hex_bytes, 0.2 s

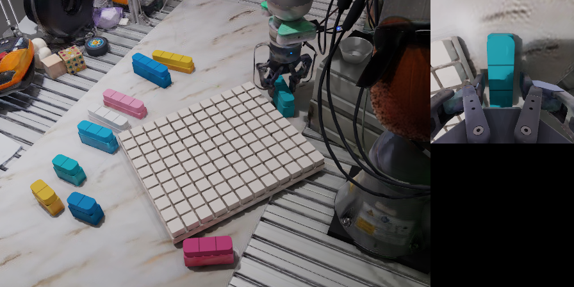R 141 719 819, 1 100 0, 97 -1 23, 51. Camera 758, -3 75 66, 100 5 0

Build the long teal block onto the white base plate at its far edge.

800800800800800800DEC
